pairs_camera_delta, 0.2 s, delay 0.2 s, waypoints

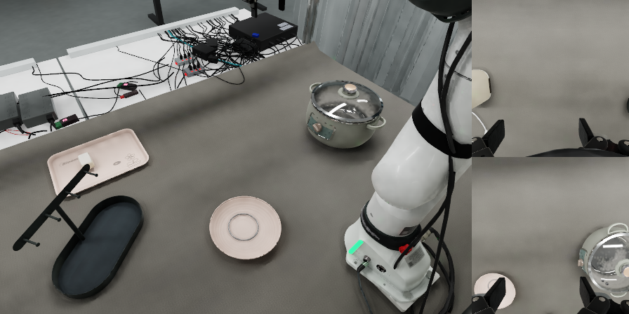R 89 -394 832, 6 74 67, 87 -37 33, 88. L -806 72 428, 0 75 66, 83 -37 41, 89. Camera 779, -1 -69 -72

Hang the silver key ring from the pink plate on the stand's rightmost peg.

R: position x=+0 y=+36 z=-6 grip=-42
